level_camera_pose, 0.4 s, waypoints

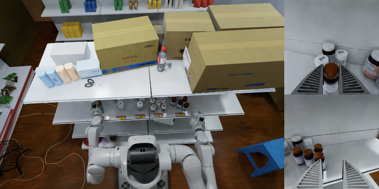R 432 1143 569, 18 46 87, 98 0 -20, 54. L -415 1178 682, -27 50 83, 95 1 31, 40. Camera 1304, -1 84 55, 100 1 0
R608786392518546587598500480054 L396795421473550583595501531040

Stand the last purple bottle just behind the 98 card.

R608786392518546587598500480055 L434795410490549586599500511033
